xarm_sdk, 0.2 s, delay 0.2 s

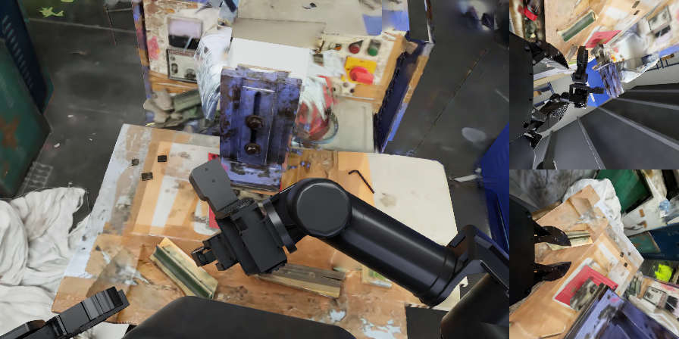R 403 92 80, 34 34 -88, 71 -70 1, 39. L 235 184 214, 64 -76 11, -33 -14 93, 81. Camera 3 1 855, 61 4 -79, 15 -99 6
right.set_servo_cartesian([403.3, 92.1, 80.3, 179.6, -28.7, 45.7])
right.set_gripper_position(317)
left.set_servo_cartesian([235.3, 183.9, 214.4, 83.4, -19.9, 42.3])
left.set_gripper_position(657)

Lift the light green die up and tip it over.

right.set_servo_cartesian([410.9, 42.9, 80.4, 179.8, -28.8, 38.2])
right.set_gripper_position(326)
left.set_servo_cartesian([235.0, 183.8, 214.2, 83.5, -19.9, 42.1])
left.set_gripper_position(663)
